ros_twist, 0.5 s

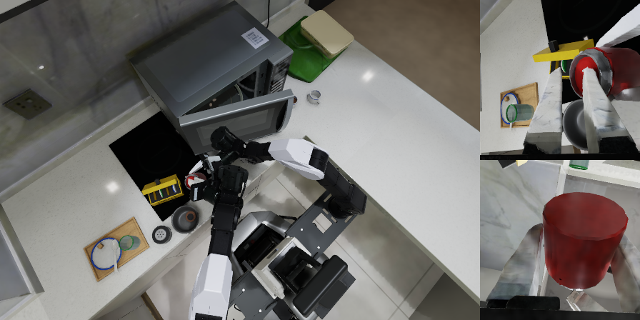R 419 43 151, 12 93 -35, -99 8 -13, 56. L 399 54 222, 82 18 -54, -23 -76 -61, 18. Camera 164 69 926, 26 -23 -94, -66 -75 0

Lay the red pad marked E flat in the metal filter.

right_twist: {linear: {x: 0.000, y: 0.000, z: 0.000}, angular: {x: 0.00, y: 0.00, z: 0.00}}
right_gripper: {position: 0.016}
left_twist: {linear: {x: -0.030, y: -0.019, z: 0.066}, angular: {x: -0.01, y: 0.00, z: 0.00}}
left_gripper: {position: 0.017}
